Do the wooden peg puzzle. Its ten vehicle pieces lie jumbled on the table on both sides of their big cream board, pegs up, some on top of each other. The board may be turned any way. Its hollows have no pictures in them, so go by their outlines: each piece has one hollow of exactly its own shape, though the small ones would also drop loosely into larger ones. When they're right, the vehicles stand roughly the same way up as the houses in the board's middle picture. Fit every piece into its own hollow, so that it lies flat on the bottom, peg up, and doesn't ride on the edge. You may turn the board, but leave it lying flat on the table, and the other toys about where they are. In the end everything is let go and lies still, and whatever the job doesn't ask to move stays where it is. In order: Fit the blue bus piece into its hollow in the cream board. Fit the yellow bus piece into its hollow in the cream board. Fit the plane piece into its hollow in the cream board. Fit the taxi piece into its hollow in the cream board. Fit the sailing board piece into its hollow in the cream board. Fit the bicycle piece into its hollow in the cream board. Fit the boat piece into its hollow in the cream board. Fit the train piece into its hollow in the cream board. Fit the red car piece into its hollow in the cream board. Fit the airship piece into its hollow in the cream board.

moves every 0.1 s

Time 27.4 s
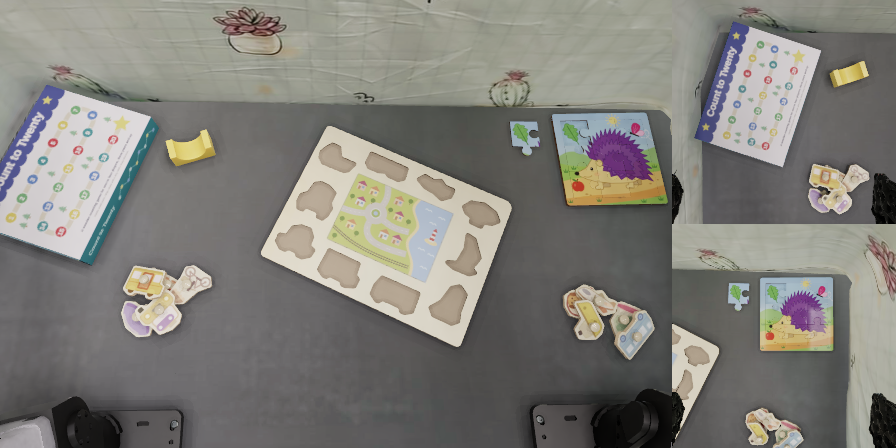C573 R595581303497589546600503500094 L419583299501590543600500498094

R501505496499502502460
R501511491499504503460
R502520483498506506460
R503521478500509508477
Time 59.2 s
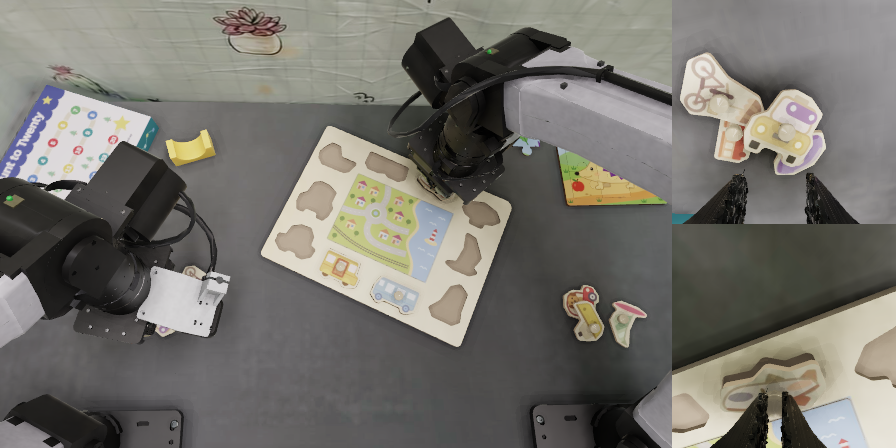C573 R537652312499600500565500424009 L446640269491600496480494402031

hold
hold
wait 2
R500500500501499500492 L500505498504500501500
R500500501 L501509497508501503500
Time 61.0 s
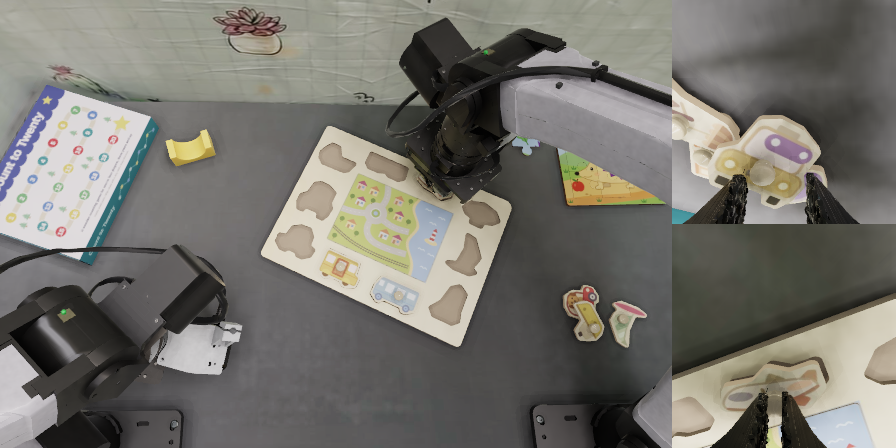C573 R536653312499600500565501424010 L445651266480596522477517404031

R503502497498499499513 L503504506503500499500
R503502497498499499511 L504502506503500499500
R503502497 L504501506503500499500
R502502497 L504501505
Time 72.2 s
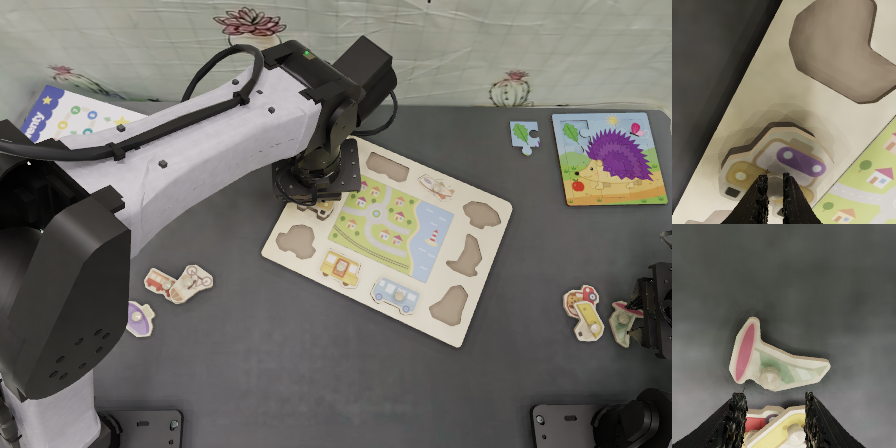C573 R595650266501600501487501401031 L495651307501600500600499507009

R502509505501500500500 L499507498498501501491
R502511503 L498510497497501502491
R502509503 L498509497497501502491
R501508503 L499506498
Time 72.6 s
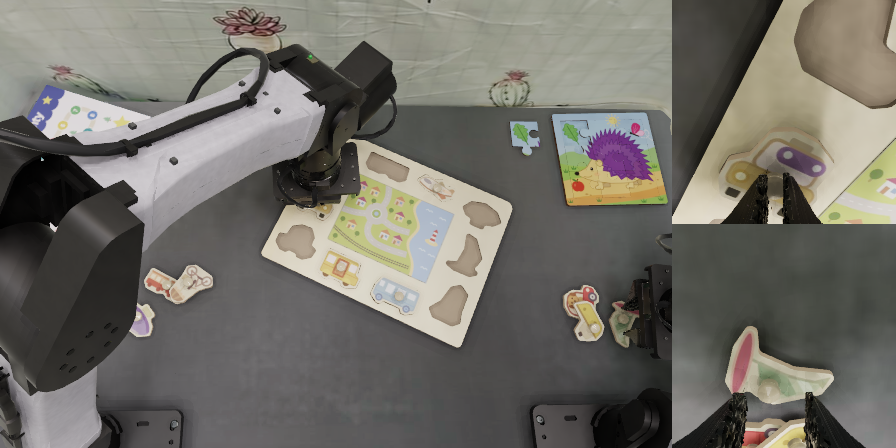C573 R595652266501600501487501401031 L495653306499600499600501507009

R501508503 L499502499
R500508503500500501500 L499499499499501500514
R500508502 L499498499499501500513
R500506503 L500498499499501500510
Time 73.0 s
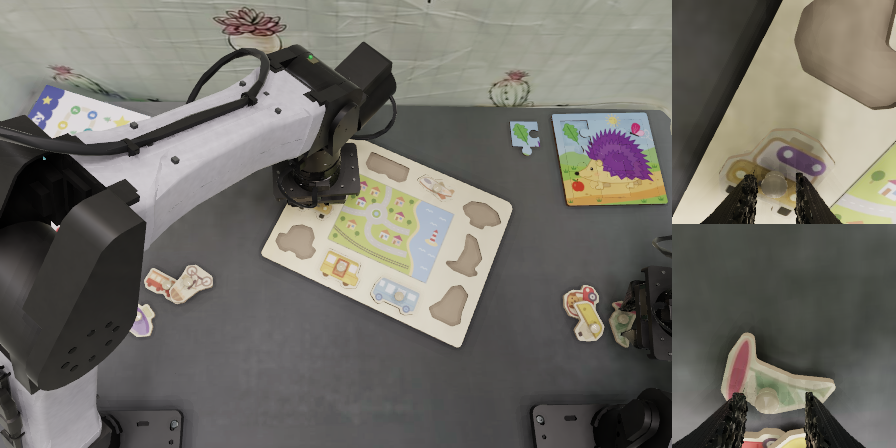C573 R596653265501600501487501401031 L495653306499600498600501507021

R500504503 L499498499
R500503503 L499498499
R500502503 L499498499
R500502503 L499498499
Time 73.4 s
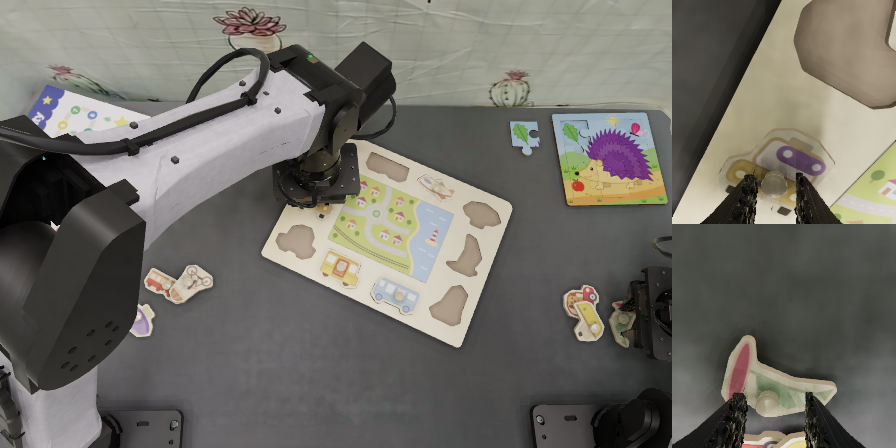C573 R596654265501600501487501401031 L495653306500600498600500506021

R499503502 L499498499
R499502502 L499498499
R499501502 L499499498
L498499498
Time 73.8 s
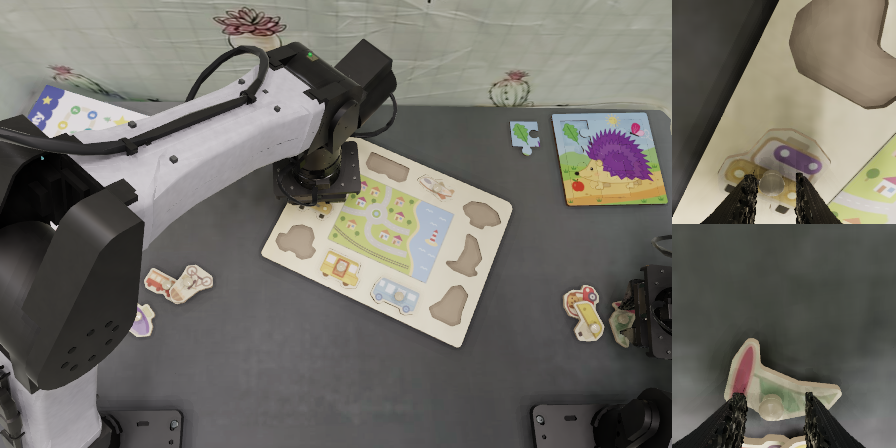C573 R596654266501600501487501401031 L495653306500600498600500506021

L498500498
hold
hold
hold
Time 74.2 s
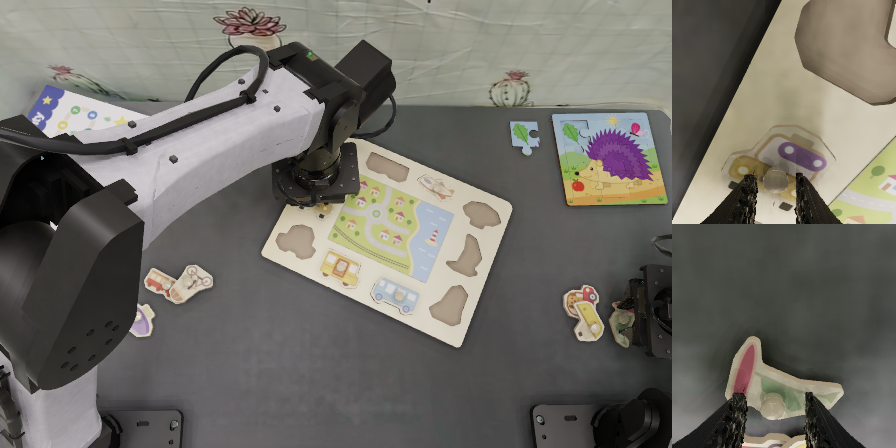C573 R596654266500600501487501401031 L495653306499600498600501506021

hold
R500500500499500500468 L500493500501500500510
R500500500499500500468 L500487500501500500510
R500500500500500500488 L500479500501500500506
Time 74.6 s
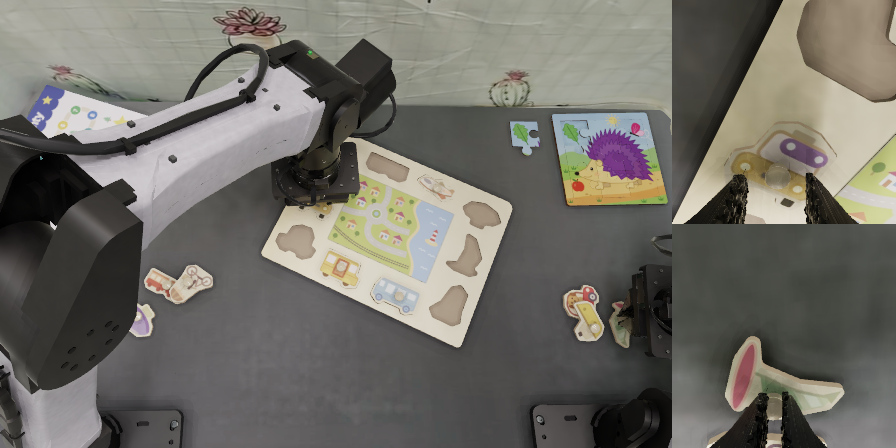C573 R596655266500600501487501401010 L495652306499600497600501506030

R500500500500500499491 L501472501
R500492501500500499491 L493470495501495500500
R501484501500500499491 L485469488501490500500
R501475502 L475472481501483500500
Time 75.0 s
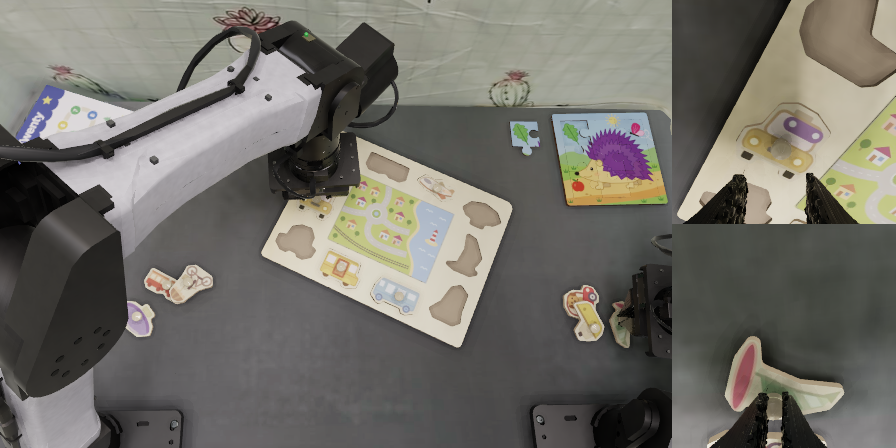C573 R596654266500600501487501401010 L494645305499600497600501509031

R502467503 L469477477501477500500
R501473500499477499491 L466484474501473500500
R500483495498454499491 L467489475501472500500
R499491492497434499491 L469491476501471500500
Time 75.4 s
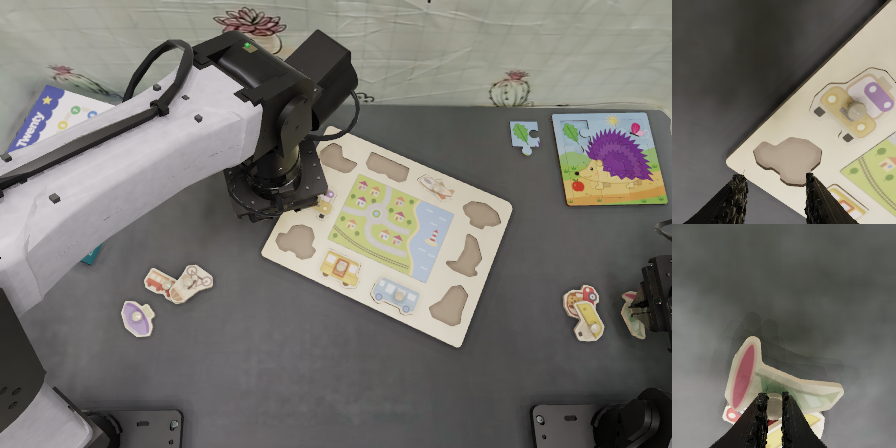C573 R596648268500600502510502401010 L483641298498600496595503531031

R499492494497424498491 L471491479503470499500
R494491499499437499491 L472492480503470499500
R488491503499454499491 L472493480504470498500
R484490507500464499491 L473493482504470498500
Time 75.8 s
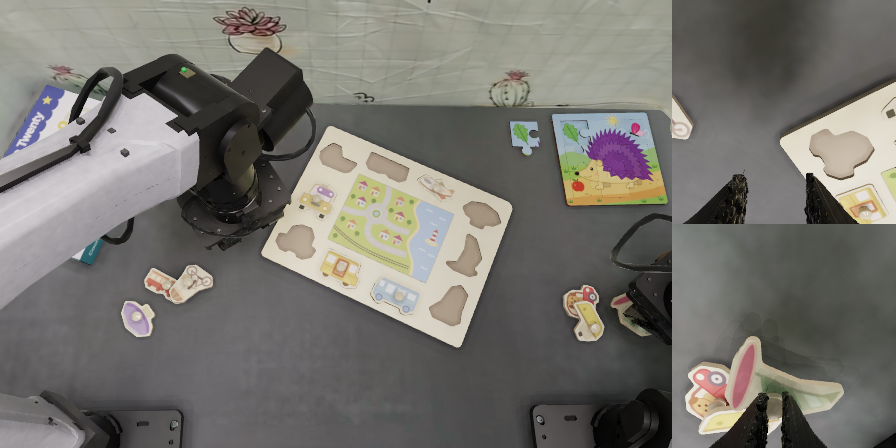C573 R593648268500600501563501422010 L473638290498600496583504556031

R483490509500468499491 L473495481504470498500
R484490510500471499491 L473496482504470498500
R484491509499472499491 L473497481504471499500
R483492510500472499491 L472499481504471499500
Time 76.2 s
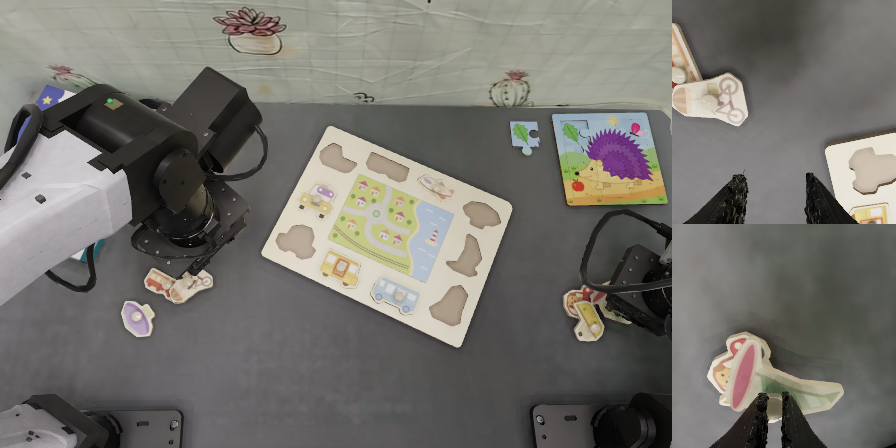C573 R588647270499600500582501442010 L465637285499600497567503574031

R483492511500472499491 L472500480503471499500
R483491512501472499491 L473504480503470499500
R484491514502472499491 L476507482502471499500
R483491515502472499491 L483512486502475499500
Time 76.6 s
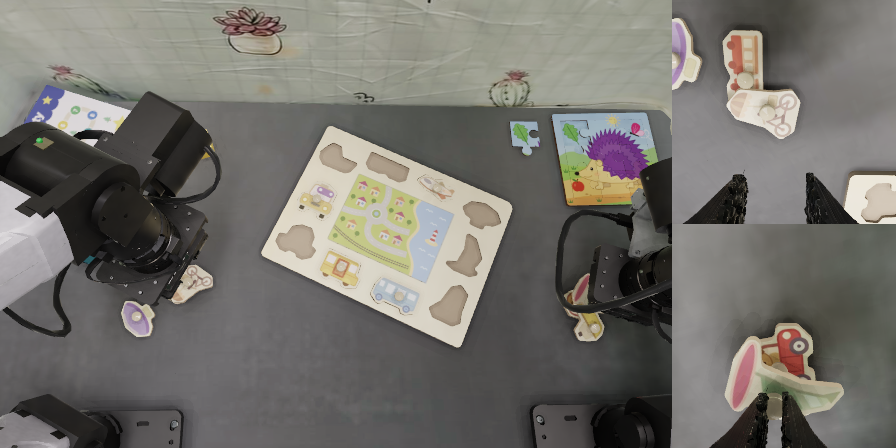C573 R581647272500600498596500471010 L455637278500600498542502591031

R483492515502472499491 L489515491502479499500
R482492516503472500491 L496514496503486499500
R482492517503472500491 L499512501504491499500
R482491519504471500491 L501507503505494498500
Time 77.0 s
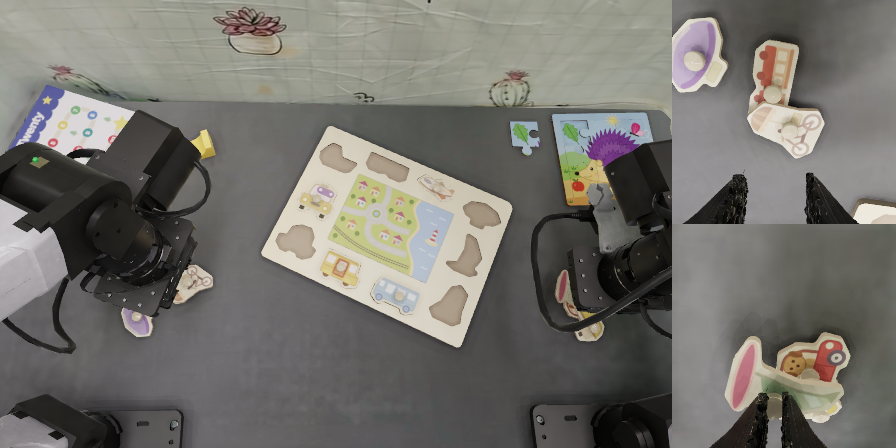C573 R576647273500600496600500499010 L453640276499600497531504595031

R481492520504471501491 L501505503504496498500
R480492520505471501491 L500504501504496499500
R479492520505471501491 L500503501503497499500
R478492520504470501491 L500503500503497499500
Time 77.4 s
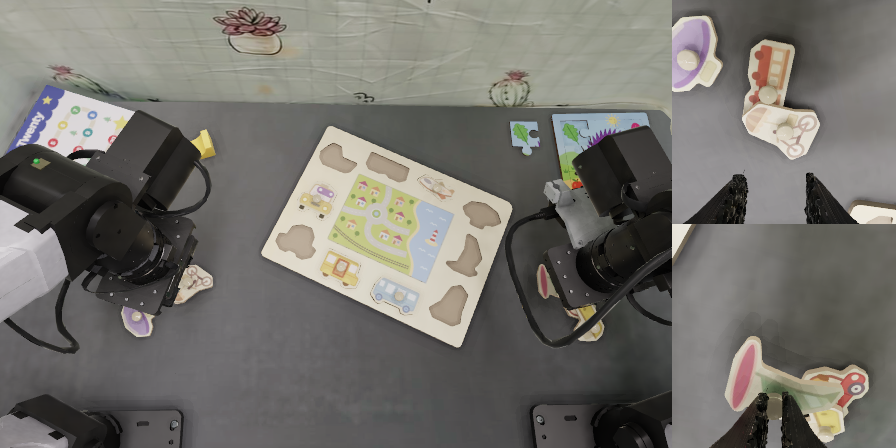C573 R570646276501600496596500527010 L453641277500600498529502596031

R478492521504471501491 L500503500503497499500
R478493520504471501491 L500502500503498499500
R478494519505470502491
R478494519504470502491
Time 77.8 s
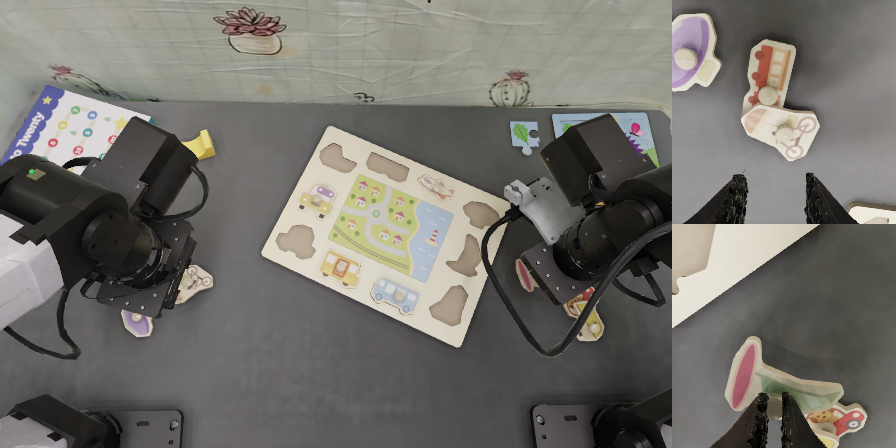C573 R565646279501600496585501553010 L453641277501600500527500596031

R478494519504470502491
R476494520504470502491
R476494519504470502491
R476495518504470502491
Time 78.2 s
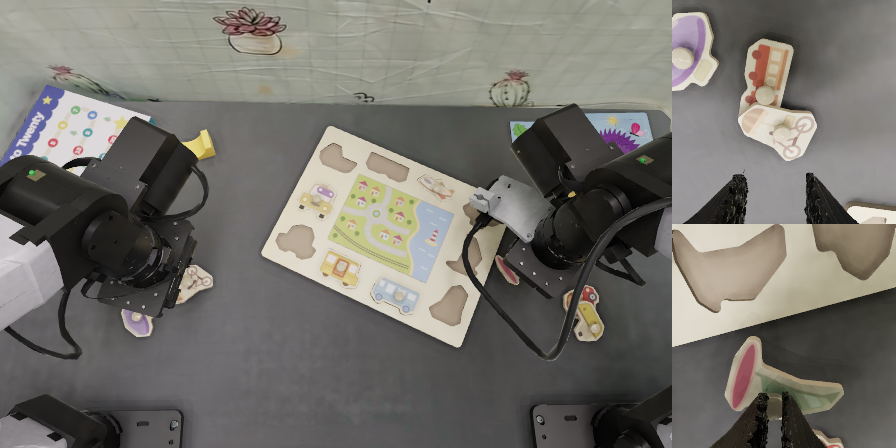C573 R559646282501600496566502575010 L454641277501600500527499596031

R476496517504470502491
R476497516504470502491
R475498516504470502491
R476500515504471502491
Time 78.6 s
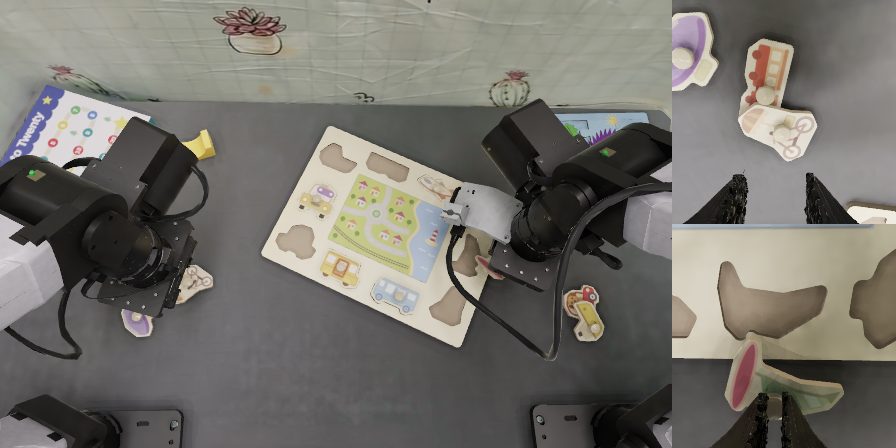C573 R554647284502600496542503591010 L454641277501600500527499596031

R478502514504473502491
R482501512504478502491
R485501511504483502491
R486501510504487502491
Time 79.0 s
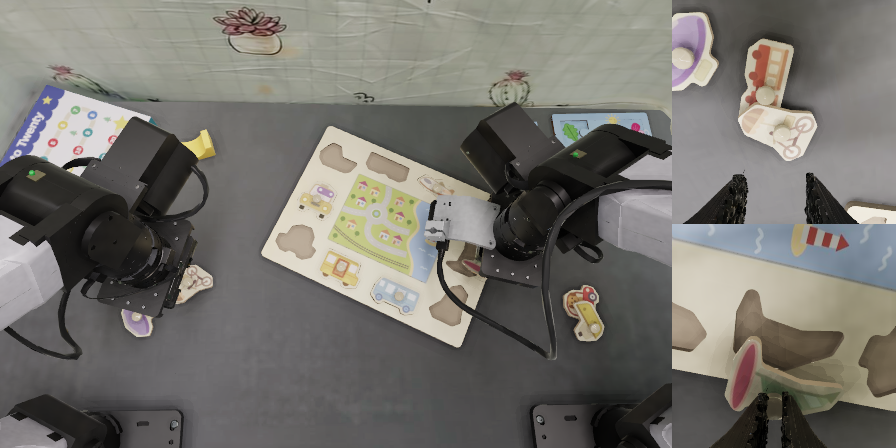C573 R551649284502600496525503597010 L454641277501600500527499596031

R487502509504489502491
R488503508503490502491
R490503507503493501491
R492504505503495501491
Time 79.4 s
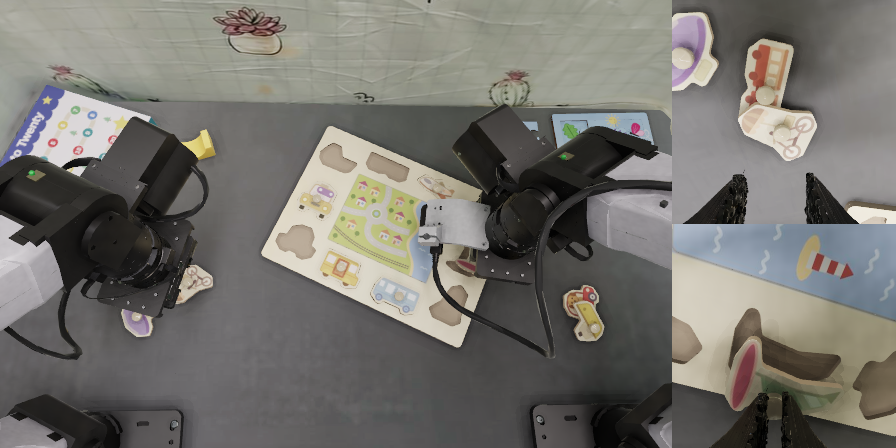C573 R549651285501600498517502599010 L454641277501600500527499596031

R493502504502497501491
R495502503502498501491
R496502501
R496502501
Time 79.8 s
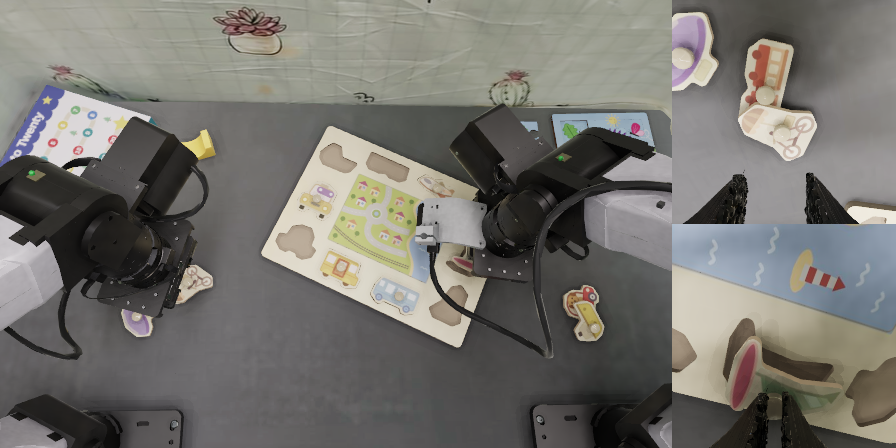C573 R548651286500600499515501599010 L454641277501600500527499596031

R497501500
R497501500
R498501499
hold
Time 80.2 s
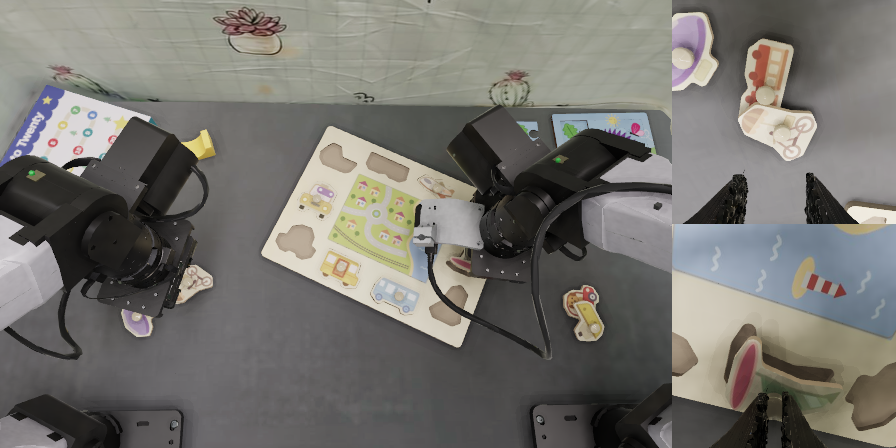C573 R547651286500600500514500599010 L454641277501600500527499596031

hold
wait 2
R499501500500498500491 L500505501498500501500
R497501500501497500491 L500510502497500503500
R497500500 L500515502494501504500
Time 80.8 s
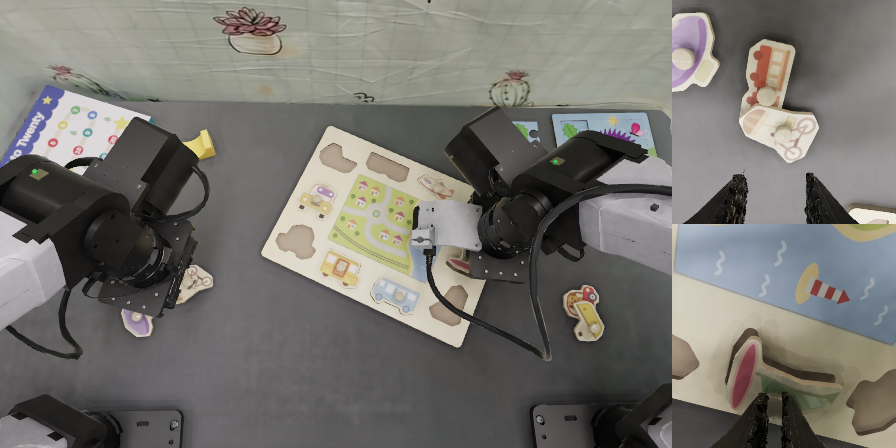C573 R547652286500600500512500599010 L453642277500600498527502596031

R498500501 L500518503493501505500
L500518506494501505500
L501516509495502505500
L502511510498502504500
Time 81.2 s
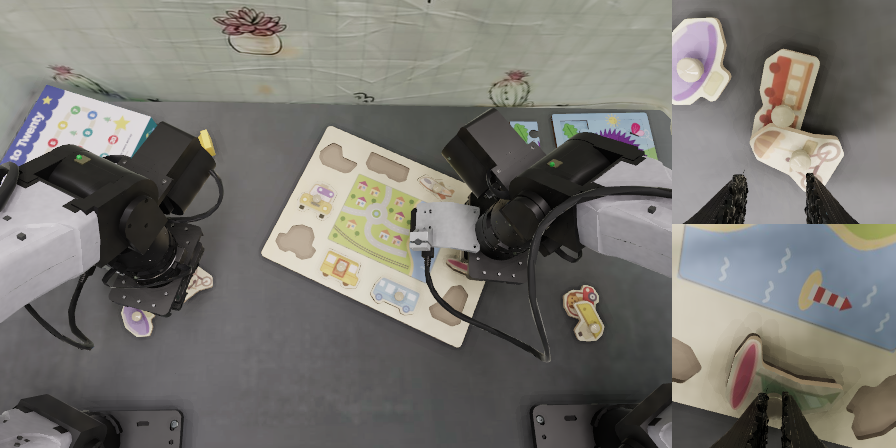C573 R546652286499600500511500599010 L453648275495599488527513596031

R501503500499500499491 L502508511500502503500
R502505498498500498491 L503505513502502502500
R502508497497500498491 L503507512501502502500
R502505498497501498491 L503506511
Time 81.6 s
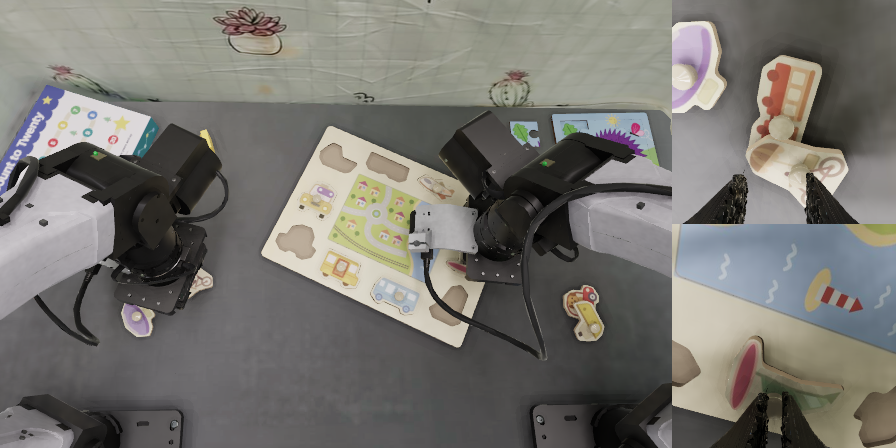C573 R547653286501600498511502599010 L452651275493599486526515595031

R501503499 L503506510
L502506509502502501500
R501499499499500499514 L502507508
R501498499499500499513 L501507506
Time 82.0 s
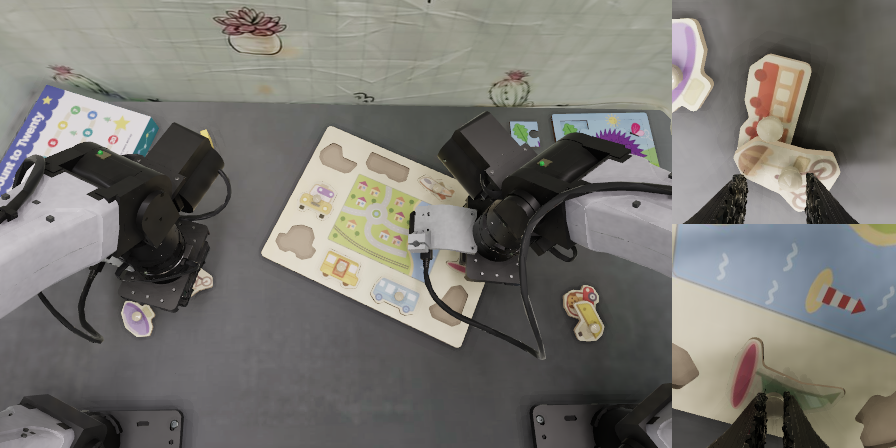C573 R547654286501600498511502599011 L453651276494599487527514595031

R501498499499501499511 L500506504
R501497499 L499506503500502502500
R501497499 L499505502500502503500
R501497500 L499505502500502503500
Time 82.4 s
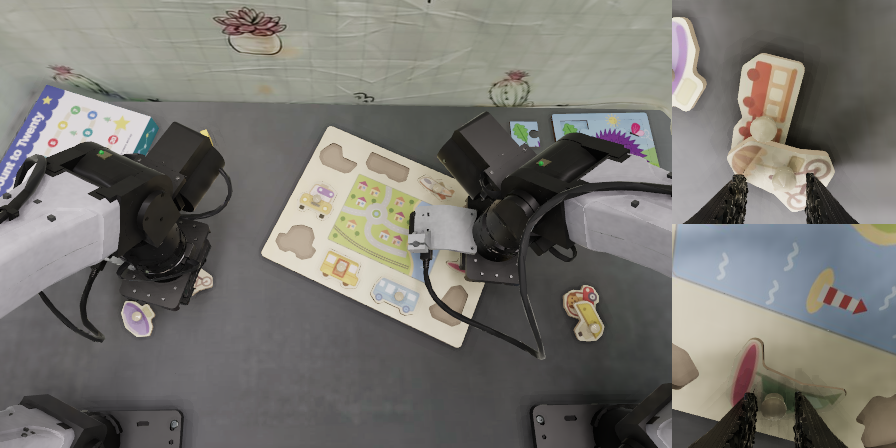C573 R547654285501600498511502599021 L453652277494599488527513595031

R501497499 L499505502499502503500
R501497500 L499505502499502502500
R501497500 L499504502
R501497500 L500501503
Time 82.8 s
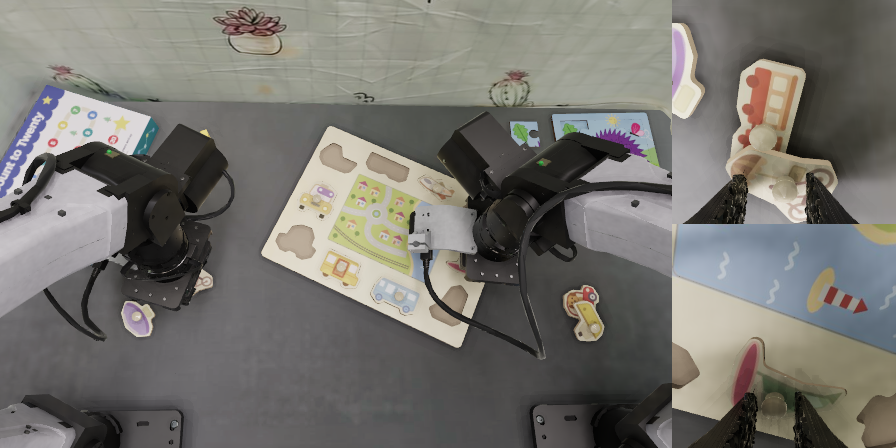C573 R547654285502600497511502599021 L453653277492599487527515595031

R500497500 L500500502
hold
hold
hold
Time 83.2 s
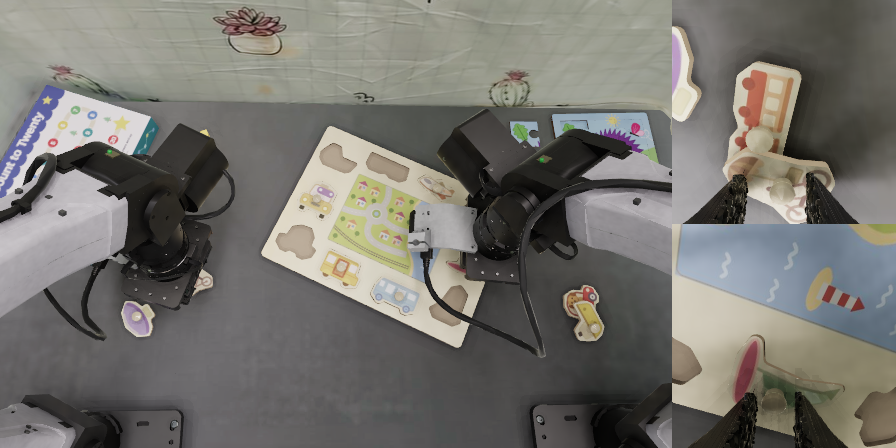C573 R547653285502600497511503599021 L453653277492599487528515595031

hold
hold
hold
R500493500500500500510 L501500501500500500469
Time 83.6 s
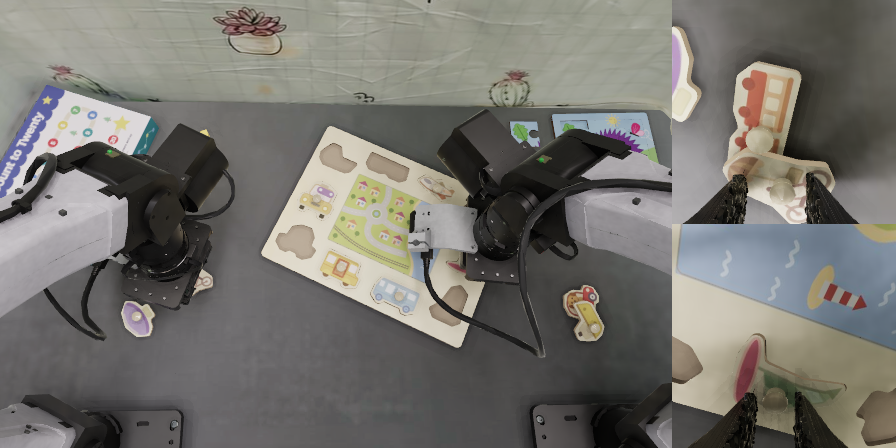C573 R547653285502600497512503599024 L453653277492599487528515595021

R500486500500500500510 L501500501500500500469
R500482500500500501506 L501500501500500500488
R502481499 L501500501500499500491
R505481497501505501500 L501492501500499500491
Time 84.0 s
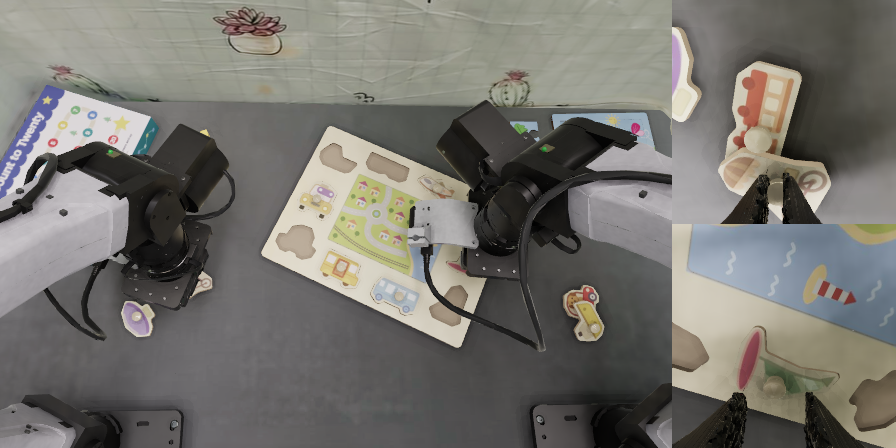C573 R547650286503600496512504599031 L453653277492599487528515595009

R507480496503509502500 L501484501500500500491
R509479496504516503500 L501475500
R512481496505522503500 L498469496
R515486495504526503500 L496474493497522498491
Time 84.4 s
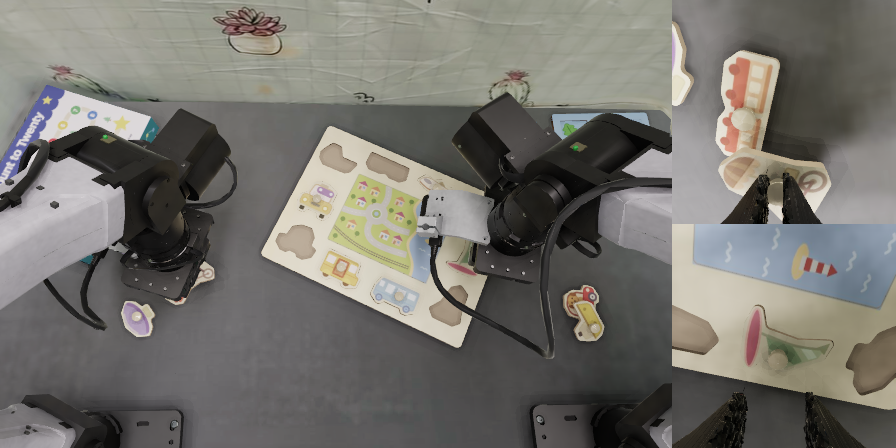C573 R548645285500600499526501597031 L454648280492599489531513594009

R517490492503528502500 L495481491494546496491
R519494489502529502500 L495489490492565494491
R519495489502529502500 L496491492492574493491
R519495490502529503500 L504491494494561493491
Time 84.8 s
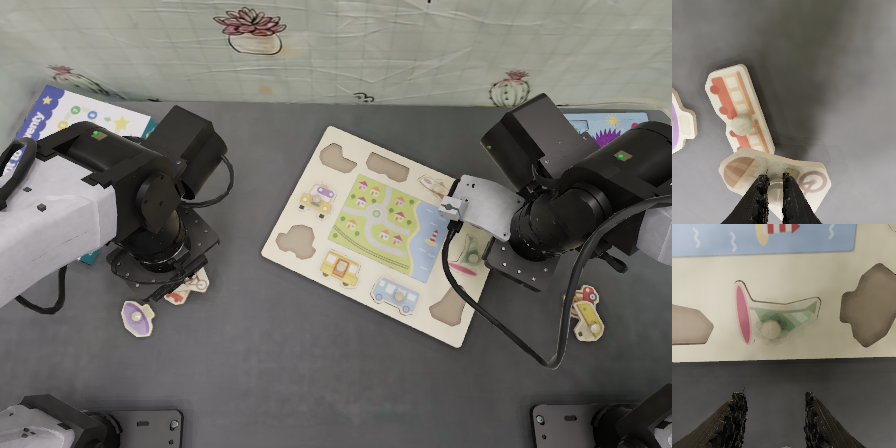C573 R552642284499600501551500586031 L453647278492599488576514563009

R519496490502529504500 L512491495496545495491
R518497490502529504500 L523491495497535495491
R517497490502528504500 L530492495498530495491
R516497490502528504500 L533494494497529496491
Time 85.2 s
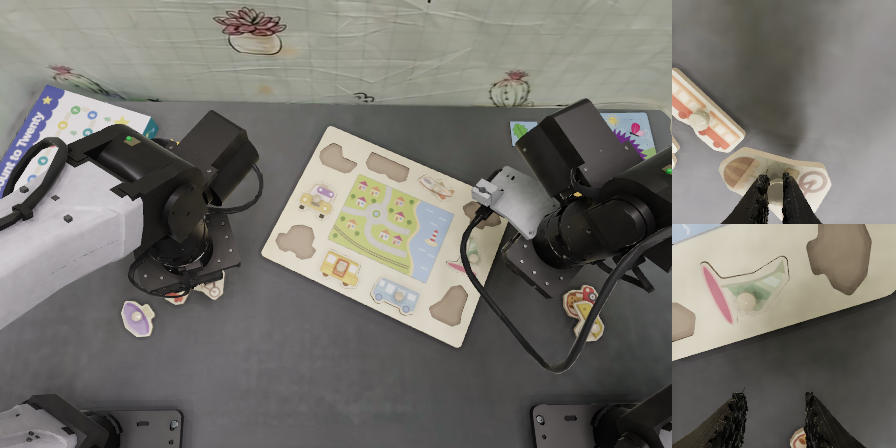C573 R558641282497600504573499569031 L461645278492599490595511528009

R516498490502529505500 L534495493497527496491
R516498490502529505500 L536495494497526495491
R516499490502529506500 L536495495497526495491
R515499490501528506500 L537495495497526495491
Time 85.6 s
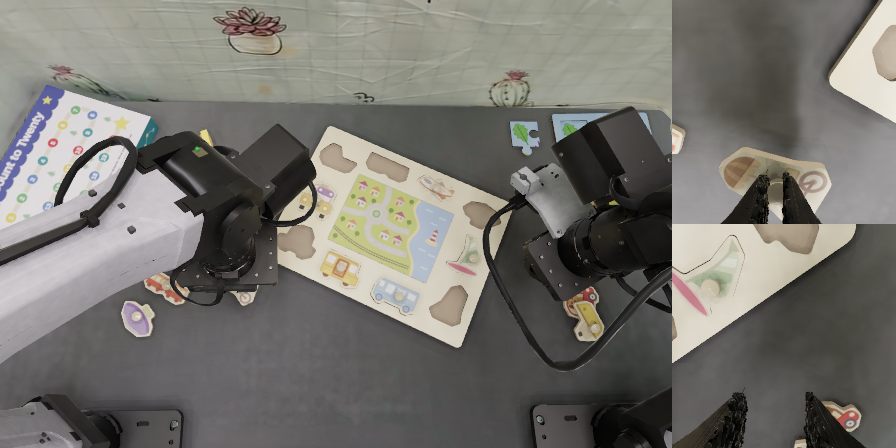C573 R563639281496600508589500546031 L472645277491599492600508500009

R514500489501528506500 L537495495497526495491
R512499489501528507500 L537495495497526495491
R512500489501528508500 L537495495497526495491
R512500489501528508500 L537496495497527495491
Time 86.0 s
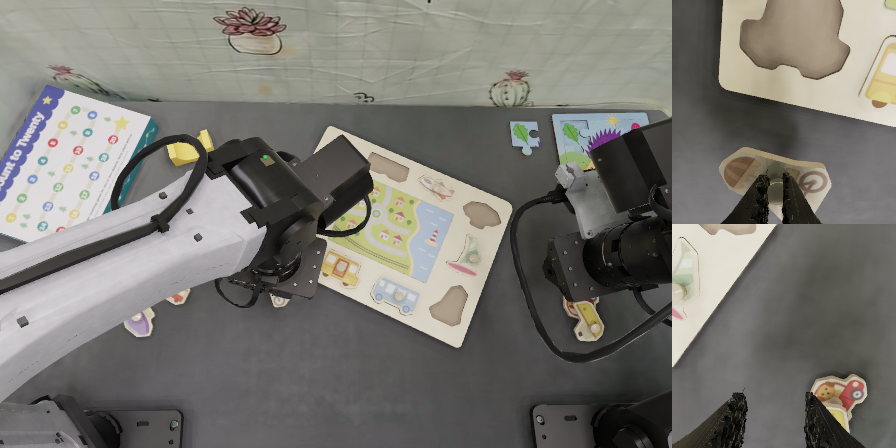C573 R567638280495599510597503523031 L483644277493600494597506475009

R512501489500527508500 L537496494497527496491
R511501489500527508500 L536496494497527496491
R511501489500527509500 L536496493497527496491
R511501489500527509500 L535496493496527497491
